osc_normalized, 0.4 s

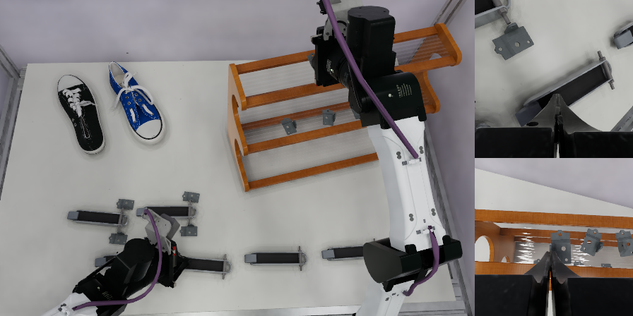R 501 -194 363, 83 22 -52, 26 -97 0, 2. L 192 77 34, 50 -65 -58, -50 -76 42, 0. Camera 7 2 1003, 41 -5 -91, -4 -100 4

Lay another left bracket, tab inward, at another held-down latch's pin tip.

[-0.330, 0.150, -0.050, -0.008, -0.014, 0.279, 1.00, 0.000, -0.005, 0.001, 0.000, 0.000, 0.000, 1.00]
